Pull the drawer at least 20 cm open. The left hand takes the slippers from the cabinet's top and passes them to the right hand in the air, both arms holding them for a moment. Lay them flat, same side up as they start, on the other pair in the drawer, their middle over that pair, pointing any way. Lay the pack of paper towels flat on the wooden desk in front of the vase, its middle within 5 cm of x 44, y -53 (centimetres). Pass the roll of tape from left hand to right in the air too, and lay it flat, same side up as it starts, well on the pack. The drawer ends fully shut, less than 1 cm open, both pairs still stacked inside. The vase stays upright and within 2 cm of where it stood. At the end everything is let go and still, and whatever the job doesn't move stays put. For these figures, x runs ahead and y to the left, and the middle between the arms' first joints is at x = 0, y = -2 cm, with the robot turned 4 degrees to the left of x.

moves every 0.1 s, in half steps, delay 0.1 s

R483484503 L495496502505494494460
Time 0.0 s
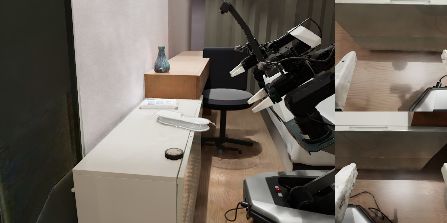C515 R588562658418556511514502599101 L572562493420559511512499599101

R470468503499500497500 L490496502512490488460
R451454505 L485492499514484485460
R443452508497500496500 L484494501516486481460
R447460508 L485494499512486484464
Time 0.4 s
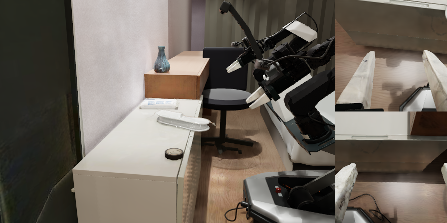C515 R580554660419557512515501599101 L569560493424564510503488599041

R443464504497498496500 L483498503513486482479
R437468506 L481498502515484483494
R434470508500500496500 L480498499513482482500
R433476510 L479500501513484482500
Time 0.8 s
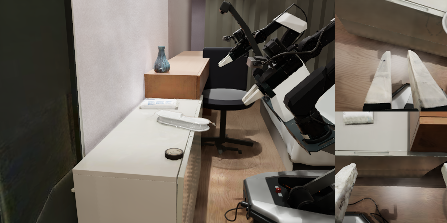C515 R570548661420558510514502599101 L566559494429569510493479598021

R429478510498500495500 L478502500513482482500
R431482509 L477504502513484482500
R429488510 L477504502511482481500
R427494509500500496500 L476506504513482482500
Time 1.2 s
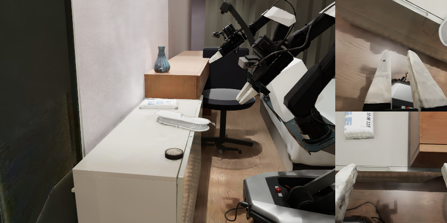C515 R557543663421560510515502599101 L561558494435575509480471594021

R427496505 L475506501510482483500
R427502500 L476510500510480483500
R424506497497498496500 L475512501510480483500
R426510492498498495500 L477512502510482483500
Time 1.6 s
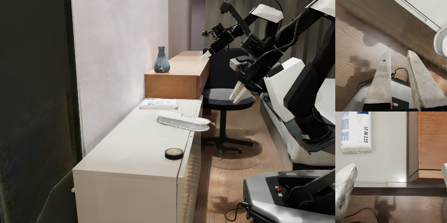C515 R541543665422562511515502599101 L555558495442581507462466586021

R428514488 L475514506511482481500
R427518481497496496500 L472516502511480481500
R430518480497496496500 L474518503509482482500
R430520475 L472520502509480482500
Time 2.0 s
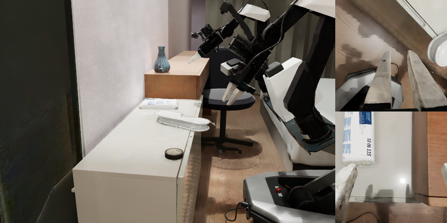C515 R527545663424564510515501599101 L550560496450586507448464578021

R431524467499496497500 L472524507509480482500
R436528463497494496500 L472526507509480482500
R438530462499496497500 L472528511508482479500
R440530458501496498500 L472530513508480479500
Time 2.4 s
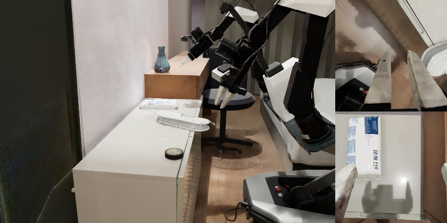C515 R515550658424564510514501599101 L544564497459591507434465567021

R445530454 L473532514507482481500
R448534451499496497500 L475536515505482480500
R448534446 L474540517505480480500
R452536448499496497500 L475540519505482480500
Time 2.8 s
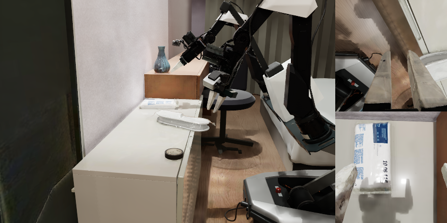C515 R504555651425565510513500599101 L538569500468595506422470555021

R455538445499494497500 L477544520503482479500
R455540445 L478548523503480479500
R458540444499496497500 L481550522502482481500
R459548452 L483552523501480480500
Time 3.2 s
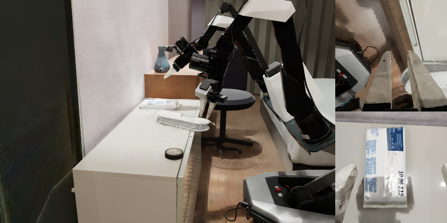C515 R497562643425566508511500599101 L533576504477597506413477544021

R457552460501498498500 L483556525499478479500
R461552466 L485556526499482479500
R464550483 L491554523500484482500
R468542498 L494548517498484486500
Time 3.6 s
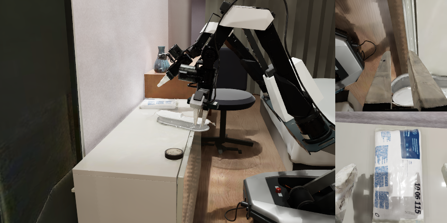C515 R488572636426567508510500599101 L529586509489599504405488530021

R472536507 L497542512497486488500
R478528509 L499534511496490489500
R484522506 L501526507498492490500
R488516503 L502522505499494493500
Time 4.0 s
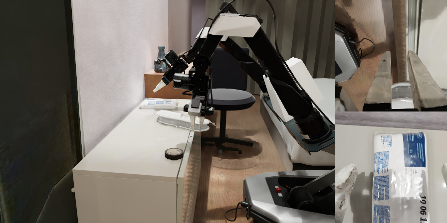C515 R483578638426567507510500599101 L528592512494600501403494522021

R488514503 L501520503499494493500
R488512501 L503518504499494493500
R490512502 L503518504498494495500
R491514500 L503518504498494495500
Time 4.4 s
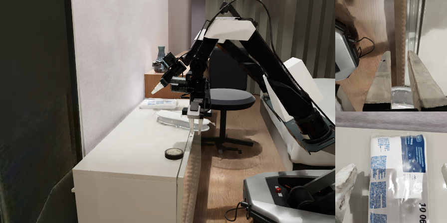C515 R481580639426567507510500599101 L527594513497600501402497518021

R491512500 L503518504498494495500
R494510499 L504514502498496495500
R496504498 L505510498
L505506498
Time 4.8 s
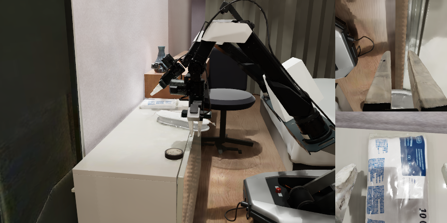C515 R480582639426567508510500599101 L527596514498600500401498516021

R500500496 L504504497
R500500496 L504504497
R500500496 L505504498
R502500496 L504504497
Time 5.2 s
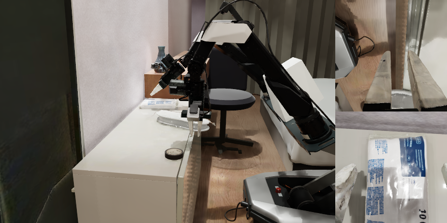C515 R480582640426567508510500599101 L527596514499600500401499516021

R502500496 L504502497
L504502497
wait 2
R500506500 L497504501
R500512500 L496510500
R501516498 L496514500
R501520498 L493514501
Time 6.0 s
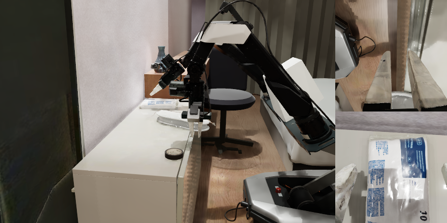C515 R479582639425566507510500599101 L528598514500600500401500516021

R501518498 L494510499
R500518500501502498500 L494510499
R502518501 L494510499
R500518500 L494512499
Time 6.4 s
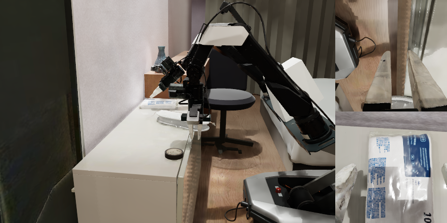C515 R480586639426567507510500600101 L527600514500600500401500516021

R500518500 L495512497
R501514503 L496508498
R503516504 L497508496
R500516504 L496510498
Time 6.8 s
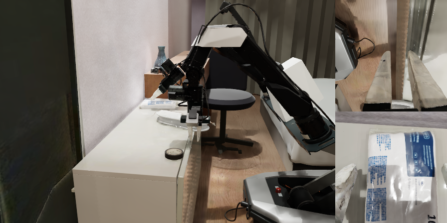C515 R479588638426566507510500600101 L527601514500600500401500516021

R501520503 L498512499
R501516503501502498500 L498510499
R501516503 L499508497
R501516503 L499512497
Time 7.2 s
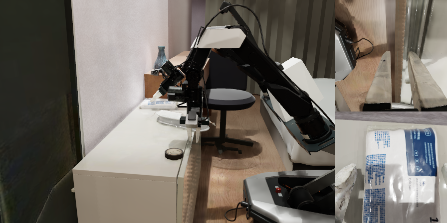C515 R480591638426567508510500599101 L526603514499600500401499515021

R500500500 L500500500
R500500500
hold
hold
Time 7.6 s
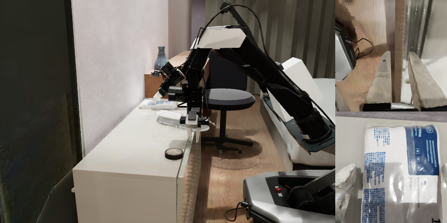C515 R480592638426567508510500599101 L526603514499600500401499515021

hold
R500510504 L497500501500500500480
R500520504 L496500500500500500480
R500528504500502500500 L497502501501500498491
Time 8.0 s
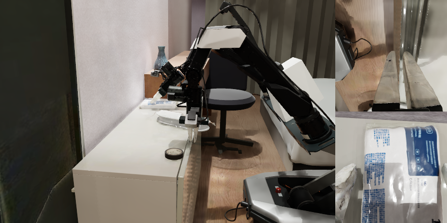C515 R479592639426566508511500599101 L525602514497600500401497515004

R504532506 L498502499
R503522504
R504520502
R504522500 L503504499
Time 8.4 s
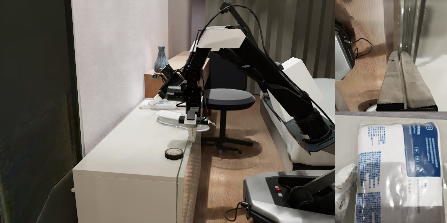C515 R479595639425566509512499599101 L525602514498600500401498515004

R504524500 L503504499
R504526500
R507530499
R507532499
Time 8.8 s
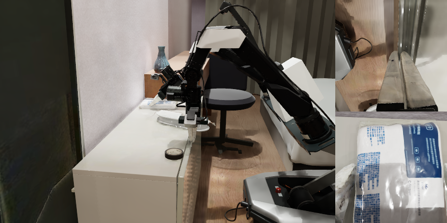C515 R478596639424564509512500599101 L525602514499600500401499515004

R509530500
R511530501499500493500
R512528499499500493500
R512528499501500494500
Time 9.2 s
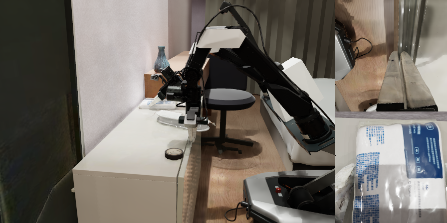C515 R478597639424564509513501599102 L525602514499600500401499515004

R512526499501500494500
R512526499501498494500
R512524499501498494500
R512522499501500494500
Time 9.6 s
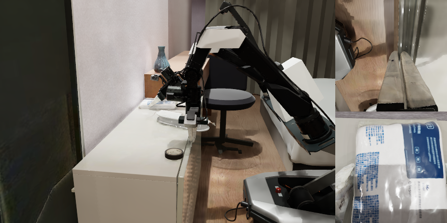C515 R478597639423564509513501599102 L525602514499600500401499515004

R512520499501500494500
R511518501501500494500
R510518498501498494500
R510518498501498494460
R509516500501500494460
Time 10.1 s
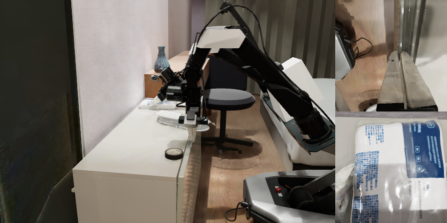C515 R478598639424564509513501599100 L525602514499600500401499515004

R509516500501500494460
R509516500501498494460
R509514500500498496460
R509514500500500496460
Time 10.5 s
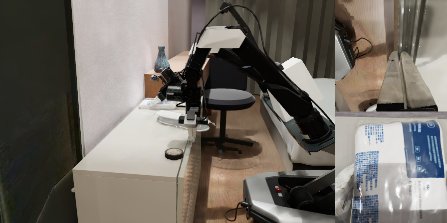C515 R478598639424564509513501599097 L525602514499600500401499515004

R509514500
R509514500
R509514500
R509516500
R512490494
R513466491
R518442486500504496490
R513416486501508503490
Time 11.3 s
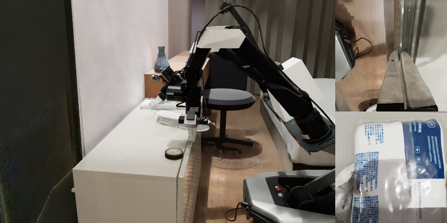C515 R481598640427568510514500599097 L525602514499600500401499515004

R502414486498508508490
R503400488498516514490
R510392494498526514490
R515390487496524513490
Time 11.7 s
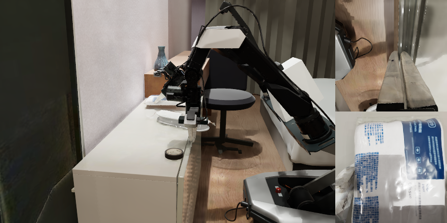C515 R488589638432571520525496597097 L525602514499600500401499515004

R518390486496524513490
R520390490496526513490
R519394489496524513490
R518394491496526513490
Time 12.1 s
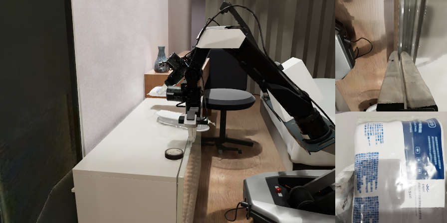C515 R495577636437570532541495591097 L525602514499600500401499515004

R521392492496528513490
R520398492496524513490
R523408511494524513490 L514502498497500501497
R531418533494528513490 L527502495
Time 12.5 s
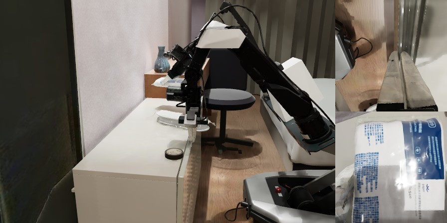C515 R502565635442569543556495583097 L525602514498600501401498515004

R532424540495526511490 L536502495
R528440549495522511490 L551500491495502496497
R526456561495518511490 L561500489494502495497
R530464572497520512490 L565500489494502495498
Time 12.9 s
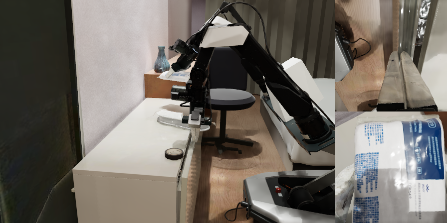C515 R509559641447569549565495576097 L528602514495600501401495515004

R532466577497522512490 L565500489494500495498
R531466575497520512490 L561500489494502495498
R531468575497520512490 L558500490495502496498
R516468550497514512490 L539502492
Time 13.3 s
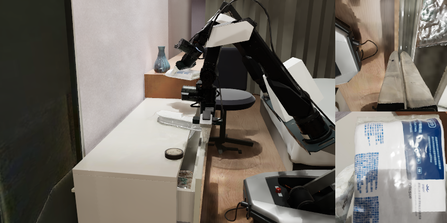C515 R517558656454569556574495567097 L539602512497600498401497515004

R516468550497514512490 L539500492
R523472560497516512490 L544500492496502500498
R531468575498520513490 L552500489494502499498
R531466575498522513490 L559500488493502497498
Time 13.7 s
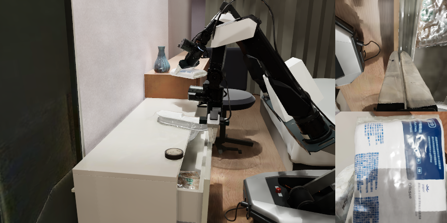C515 R523558666459569559579495561097 L545602511495600497401495515003

R531468575498522513490 L563500488494502495498
R531470575498520513490 L563500488495502496498
R519470549500514513490 L545500490495502496498
R513468551502514514490 L542500491495502496498
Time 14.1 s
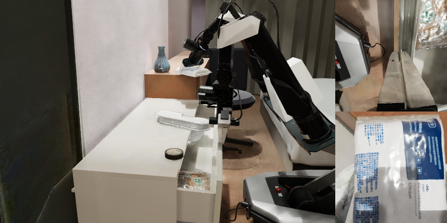C515 R531558678466569564586495551097 L554602510497600495401497515004

R515472561500514513490 L544500492
R523468577501518512490 L549500490
R512470581503518512490 L557500487495502497498
R498472583505518513490 L562500485493504497498
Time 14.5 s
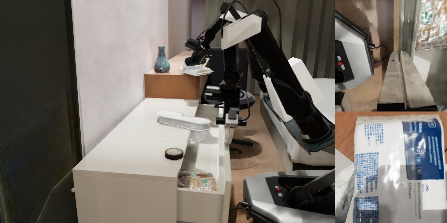C515 R535558688471570565589495545096 L559602509495600493401496514003

R489474583505518513490 L563500488495504496498
R478474583505516513490 L561500487495504496498
R469478583506512512490 L557500487495504496498
R466478581506512512490 L556500489495504496498
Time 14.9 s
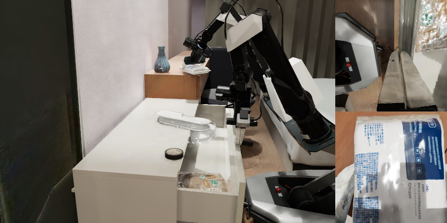C515 R535559704478570568594496535096 L570603507495599491401497515003

R472474553506508512490 L538500489
R474476545506506510490 L537500491
R475476543506504512490 L535498492496502500498
R473474547507504512490 L535500492
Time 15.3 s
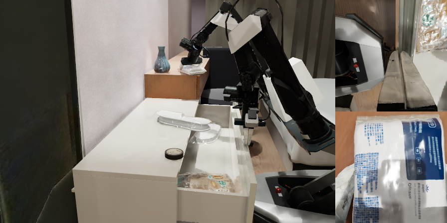C515 R532560714481570569596497529096 L576603506496599489401497515003

R475476539506504510490 L535500492
R474474532506502512490 L528500491
R477480520506500512490 L526500492
R483484512506500510490 L521500492
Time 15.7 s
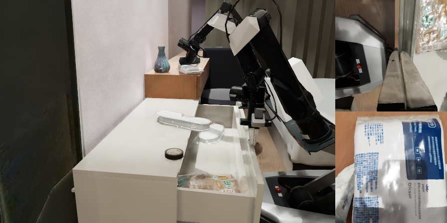C515 R531561720483569570596497527096 L580603506496599489401497515003

R483490507505500509490 L521500492
R484494506505498509490 L519498493496502498498
R484498506504498506490 L521498492
R488500506 L520500494
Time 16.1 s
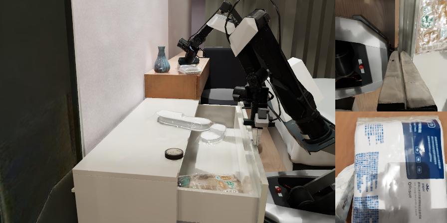C515 R529561721481567571596499527096 L583603505496599488401497515003

R489500504 L516500494
R493500501 L509500495
R494498499 L504498495
R494498499 L504498497
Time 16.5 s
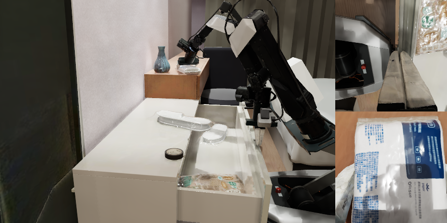C515 R528562721480567572597500526096 L585603505496599488401498515003

R494498499 L504500497
R494498499 L504500497
R494498499 L504498497
R494498499 L504498497
R494498499 L504500497
R496498500501498503514 L501500498498502499514
R496498500501500503506 L501498498498502499507
R496498498499500502505
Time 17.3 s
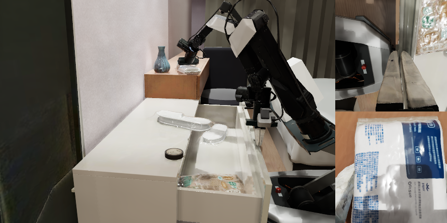C515 R528562722480566572597501526099 L585603505497599487401499515008

R496496498
R496496498507498503500 L497488501
R496496498515498505500 L499478502
R498496499525500508500 L496472503
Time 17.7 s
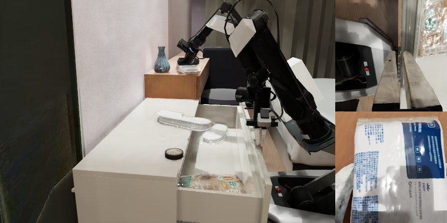C515 R528562723480562575597500526102 L586601504499599485401501516009

R497496496531500510500 L495472506
R497494496532498511500 L491472509505500504500
R498492495532498511500 L492472507
R500492496532498511500 L493480505
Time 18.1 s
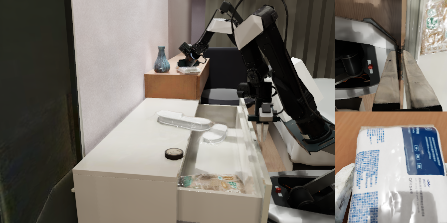C515 R528560723477545586597501526102 L587597503500599485401502517009

R501494494532500511500 L493490505
R503486490520496505500 L494496504
R502480486508494502500 L495498502
R504474487502494501500 L496498503
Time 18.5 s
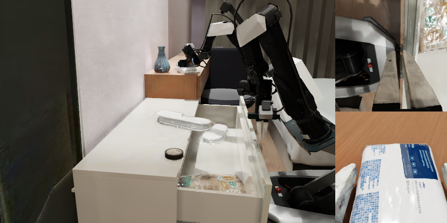C515 R528557723474527593596501527102 L587596504499599486401502517009

R501470489503496504500 L496498503
R498464490502496505500 L496498503
R497462492499496506500
R497462492499496506500
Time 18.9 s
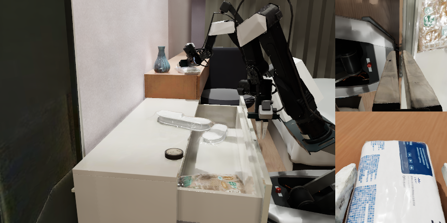C515 R529556721472528592596498529102 L586595504499599486401501517009

R495458496501496507500
R495460496501496507500
R495460496499496506500
R495462496501498507500
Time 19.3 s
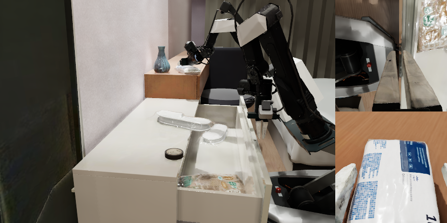C515 R530554719470531590595497533102 L586595504498599486401501517009

R494466499503500508500
R494472499503500508500
R494474499503500508500
R496474500505500509500
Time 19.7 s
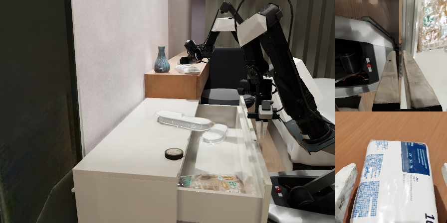C515 R529553719469532590594497533102 L586595504498599486401501517009

R496474500505500509500
R496482500501500507500
R498490499
R498494499
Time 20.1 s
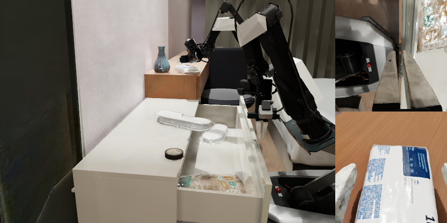C515 R529550719468530590594499534102 L586595504498599486401501517009

R500498500
hold
hold
R503498488498494499500 L484486510497508501540
R509496477497490496500 L471472519497518501540
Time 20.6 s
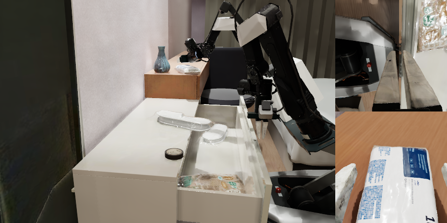C515 R529549718467530590594500534102 L585595504498599485402501518021

R512494466494486495500 L456458532499526502540
R513494460491482496500 L451452534499530502540
R510496465493484497500 L457460530499524502540
R515494459494482495500 L457462530499526502532
